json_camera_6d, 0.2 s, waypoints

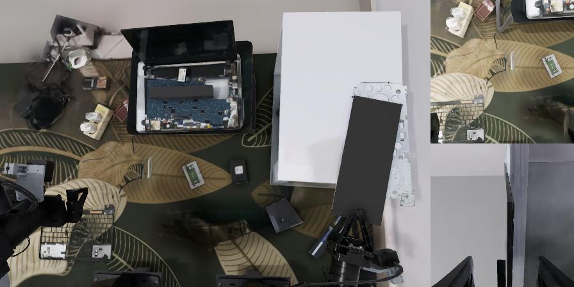R 292 153 656, 23 -97 11, 12 14 98, 50. L -337 105 685, 12 -29 95, 99 2 -12, 98. Camera 1091, -12 -15 -98
{"right": {"position": [0.292, 0.153, 0.656], "rotation": [0.965, 0.214, -0.151, 0.123, 0.140, 0.983], "gripper": 0.050}, "left": {"position": [-0.337, 0.105, 0.685], "rotation": [-0.019, -0.957, -0.290, 0.993, 0.016, -0.118], "gripper": 0.098}}

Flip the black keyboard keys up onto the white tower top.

{"right": {"position": [0.291, 0.153, 0.657], "rotation": [0.966, 0.211, -0.150, 0.121, 0.141, 0.983], "gripper": 0.000}, "left": {"position": [-0.337, 0.105, 0.685], "rotation": [-0.019, -0.957, -0.290, 0.993, 0.016, -0.118], "gripper": 0.098}}
